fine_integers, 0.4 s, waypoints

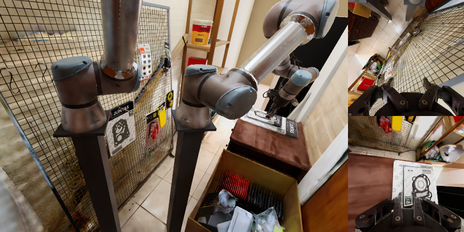R 184 -797 83, 34 -8 -94, 70 -65 31, 32. L 377 153 618, 51 3 -86, -1 100 3, 87. Camera -564 4 563, 83 -20 -53, -18 -98 9
18399,-79668,8335,26413,11941,4146,3173,37685,15290,61764,-42,26113,443,8743

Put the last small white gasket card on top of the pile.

16709,-83535,20152,27287,11882,1290,3236,37687,15288,61768,-40,26112,443,8760
